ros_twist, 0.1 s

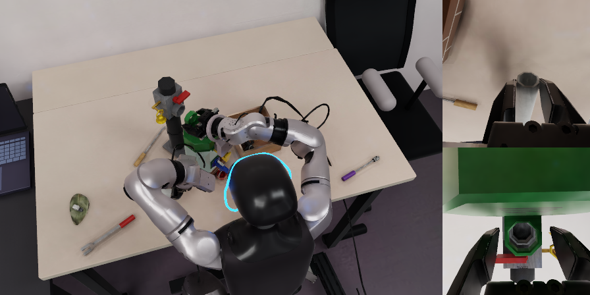R 376 59 220, 72 48 -50, -55 83 0, 55. L 250 148 60, 8 24 -97, -94 33 0, 25. Camera -237 159 1067, 50 -15 -85, -29 -96 0

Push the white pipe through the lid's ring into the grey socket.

right_twist: {linear: {x: -0.012, y: -0.005, z: 0.003}, angular: {x: 0.00, y: 0.00, z: 0.00}}
right_gripper: {position: 0.056}
left_twist: {linear: {x: 0.000, y: 0.000, z: 0.000}, angular: {x: 0.00, y: 0.00, z: 0.00}}
left_gripper: {position: 0.000}
